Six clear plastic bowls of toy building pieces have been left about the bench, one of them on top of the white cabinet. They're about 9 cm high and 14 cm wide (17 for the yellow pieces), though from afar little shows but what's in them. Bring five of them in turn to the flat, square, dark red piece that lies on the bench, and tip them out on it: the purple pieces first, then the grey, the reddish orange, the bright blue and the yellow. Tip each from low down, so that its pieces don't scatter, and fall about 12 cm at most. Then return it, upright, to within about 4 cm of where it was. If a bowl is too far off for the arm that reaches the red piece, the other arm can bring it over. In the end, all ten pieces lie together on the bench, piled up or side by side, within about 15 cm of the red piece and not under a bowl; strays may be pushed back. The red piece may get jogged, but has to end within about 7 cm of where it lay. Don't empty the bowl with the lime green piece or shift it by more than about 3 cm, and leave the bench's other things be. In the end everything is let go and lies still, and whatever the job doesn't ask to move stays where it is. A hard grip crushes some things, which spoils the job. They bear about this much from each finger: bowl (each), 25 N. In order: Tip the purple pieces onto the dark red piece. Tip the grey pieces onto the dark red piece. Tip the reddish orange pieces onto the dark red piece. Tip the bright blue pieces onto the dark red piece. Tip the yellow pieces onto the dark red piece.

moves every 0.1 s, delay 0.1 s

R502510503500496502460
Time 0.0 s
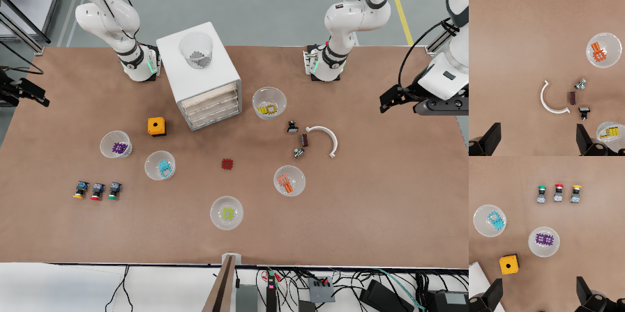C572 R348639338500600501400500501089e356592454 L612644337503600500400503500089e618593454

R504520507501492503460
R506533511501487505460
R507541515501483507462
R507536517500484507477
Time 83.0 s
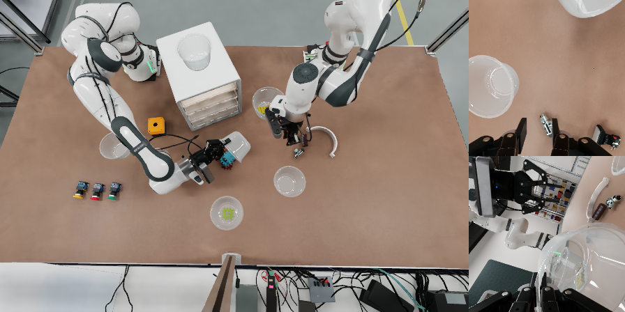C572 R489715343581501559520594472007e370656386 L550716342505598483472518594034e608597440

R495510493508500494500
R495510494508500494500
R495510495508500495500
R495510496508499495500
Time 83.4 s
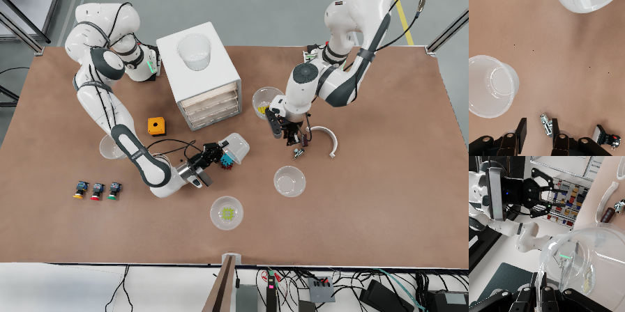C572 R486715340580489559528593478007e369664385 L550716342505598483472518594034e608597440

R496511497507499497500
R498511499506499499500
R500510500505499501500
R501509502504499501500
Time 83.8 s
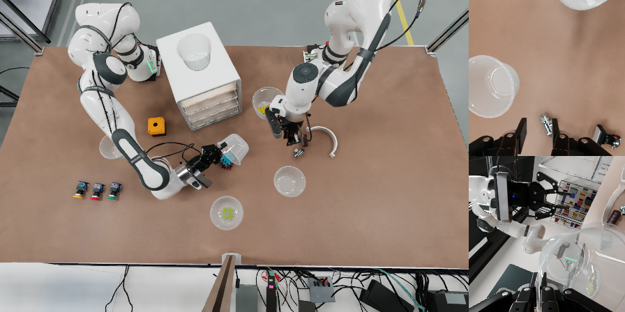C572 R485716339580484558533593481007e369669384 L550716342506598483472518594034e608597440

R501508502504499502500
R501509503504499502500
R501509503504499502500
R501508502503499502500
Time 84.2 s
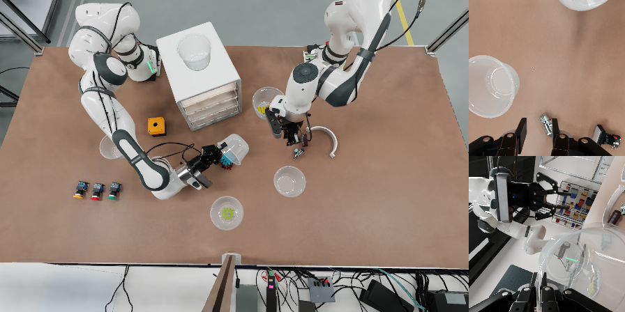C572 R485716339580483558533593482007e369670384 L550716342506598483472518594034e608597440

R500505501
R500502500
hold
hold
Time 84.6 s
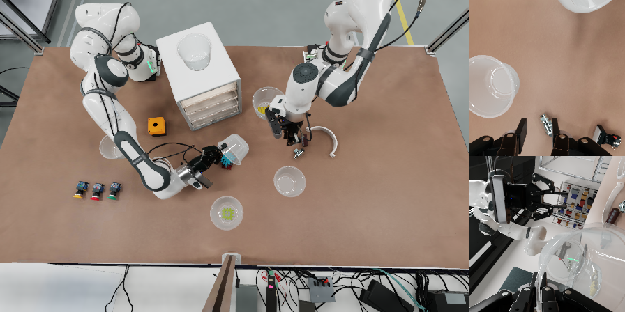C572 R485718339580481557532593485007e370672384 L550716342506598483472518594034e608597440

R500501502
R500502503
R500502503
R500502503
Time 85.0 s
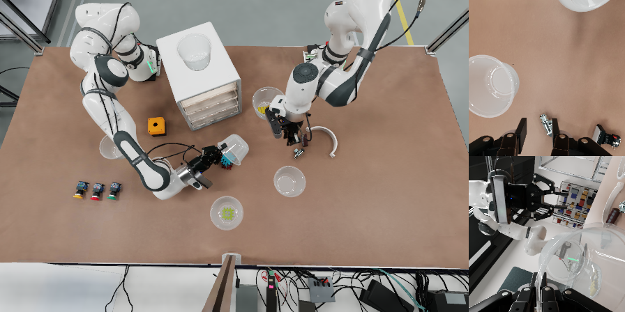C572 R485717339580482558532594485007e370672384 L550716342506598483472518594034e608597440

R500501502
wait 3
R504490506497500503500
R508481512493500506500
R505473517487501510500
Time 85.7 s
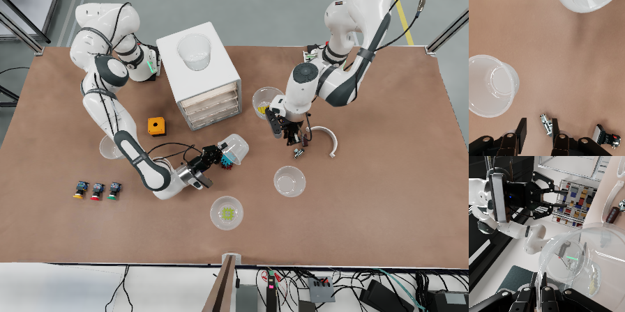C572 R486717340579483558532593484007e370670384 L550716342506598483472518594034e608597441

R501469521482502514500
R488473523477503516500
R474480523474503516500
R463489522473503516500
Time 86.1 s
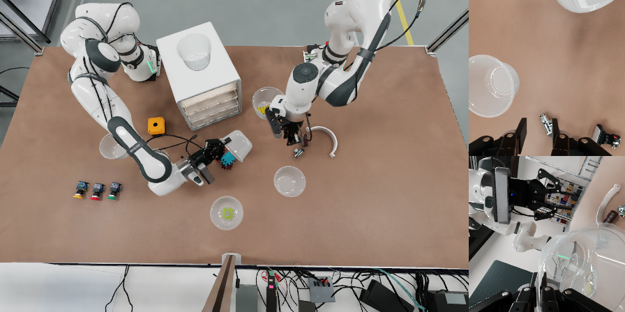C572 R489707342581499559523593470007e369654387 L550716342506598483472518594034e608597441

R457496520473503516500
R455501519473502515500
R456503518473502515500
R457504516473501515500
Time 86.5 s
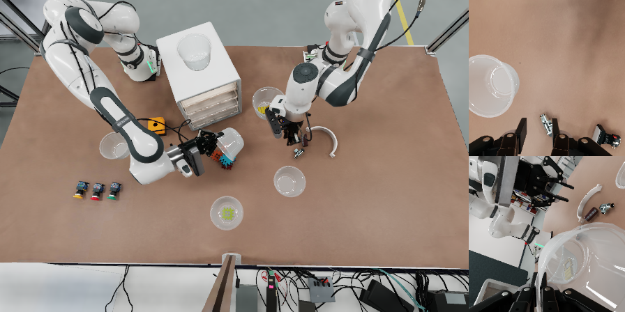C572 R481702345580525555511584447007e364631395 L550716342506598483472518594034e608597441

R457505515473500515500
R455505513472499515500
R454505511472499515500
R452506509473498514500
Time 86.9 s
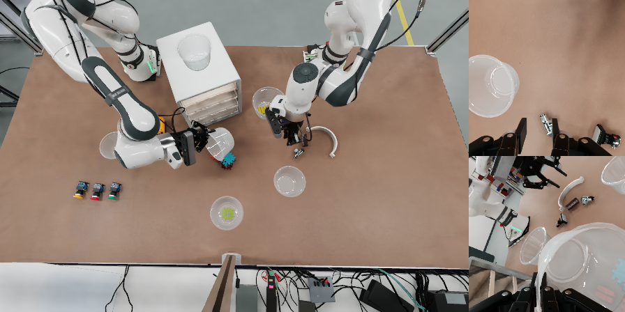C572 R472702348574548547502569428007e363616407 L550716342506598483472518594034e608597441

R450507507473497514500
R448508505473496515500
R447508503474496515500
R446508502474495515500
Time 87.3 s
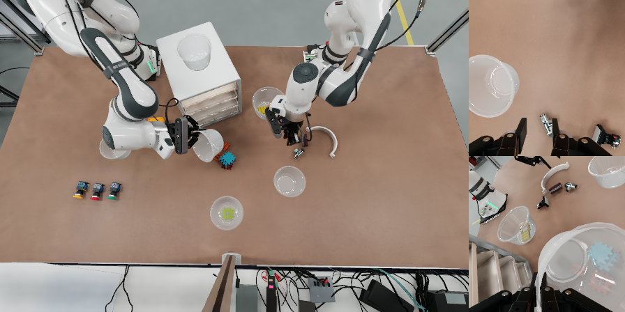C572 R462703348565567536498548413007e364606419 L550716342506598483472518594034e608597441

R445508501474495515500
R443512499475494515500
R442516498475493515500
R442522497477493515500
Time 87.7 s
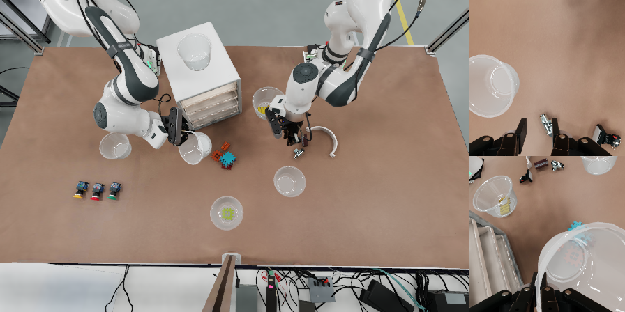C572 R451705347554581523498529404007e365600429 L550716342506598483472518594034e608597441

R443526496478493515500
R453523497483494512500
R454523497484494512500
R453523495484493512500
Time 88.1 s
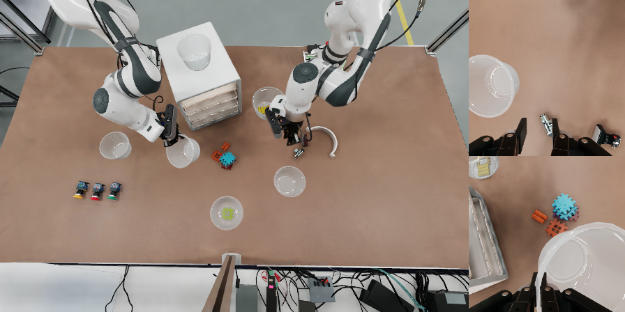C572 R437712344540592507503507400007e366597436 L550716342506598483472518594034e608597441

R456520495485494511500
R454521495485493512500
R452522494485493513500
R454519494486493512500
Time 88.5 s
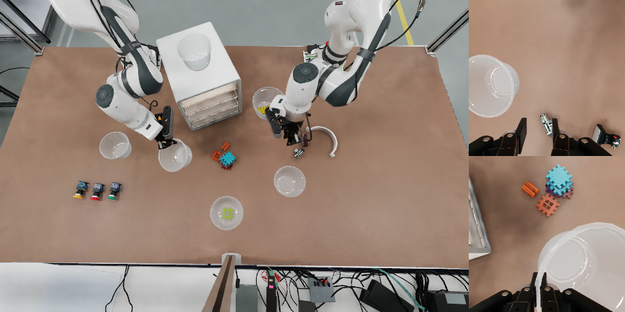C572 R427720341529596496510493401007e366597437 L550716342506598483472518594034e608597441

R455522494486494512500
R455524494487493512500
R455527493487494512500
R461534494489496510500
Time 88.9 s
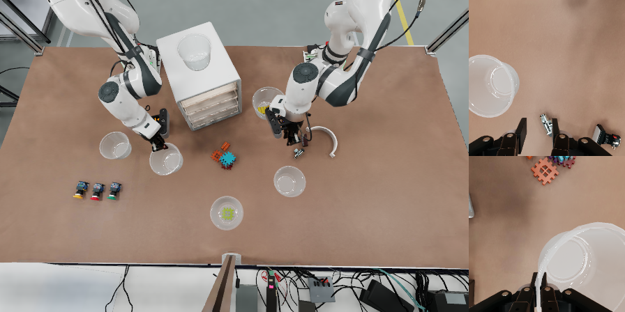C572 R416727337518597485520481404007e365597436 L550716342506598483472518594034e608597441

R469537495491497508500
R477539496494498505500
R484532497496499503500
R489528498
